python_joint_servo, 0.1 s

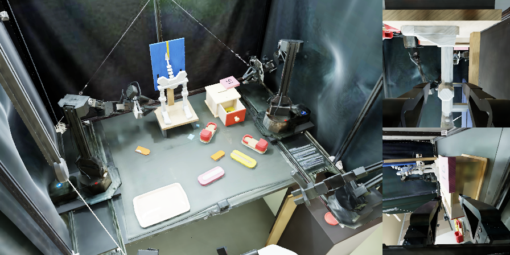R joints -121 18 34 57 96 -57, 285 -430 133, 0 96 -27, 1 -27 -96, 32. L joints 60 4 43 -104 61 138, 240 113 172, -3 -98 -21, 100 -3 0, 44. Camera -826 349 1153, 63 -26 -73, -38 -92 0
right.servo_j([-2.114, 0.306, 0.586, 0.993, 1.668, -1.001])
right.gripper.move(0.032)
left.servo_j([1.041, 0.073, 0.746, -1.812, 1.062, 2.401])
left.gripper.move(0.044)

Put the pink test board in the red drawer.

right.servo_j([-2.136, 0.399, 0.580, 1.019, 1.725, -1.060])
right.gripper.move(0.035)
